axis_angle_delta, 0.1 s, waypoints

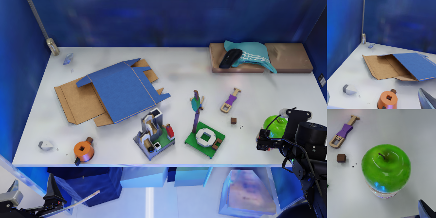R 354 -369 169, 75 -14 -64, -18 -98 0, 88. L 228 311 229, 100 7 -1, 8 -98 18, 88. Camera -6 3 854, 57 -3 -82, -6 -100 0

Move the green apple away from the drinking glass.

right position: 0.9 -0.8 -0.5; rotation: 0.28 0.91 -0.30 3.1
